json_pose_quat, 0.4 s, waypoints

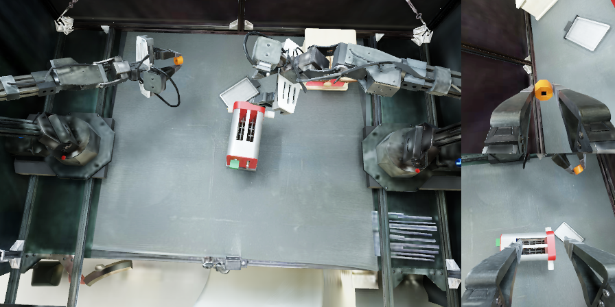R 68 -36 314, 8 68 -73, 99 -12 -1, 52. L 208 170 183, 46 -76 -47, -67 6 -74, 21. Camera -277 1 1035, 26 2 -97, 4 -100 -1
{"right": {"position": [0.068, -0.036, 0.314], "rotation": [0.245, -0.697, -0.617, -0.271], "gripper": 0.052}, "left": {"position": [0.208, 0.170, 0.183], "rotation": [0.008, 0.453, -0.728, 0.515], "gripper": 0.021}}

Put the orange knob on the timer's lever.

{"right": {"position": [0.068, -0.034, 0.313], "rotation": [0.245, -0.698, -0.615, -0.272]}, "left": {"position": [0.149, 0.064, 0.250], "rotation": [0.018, 0.168, -0.743, 0.648], "gripper": 0.000}}
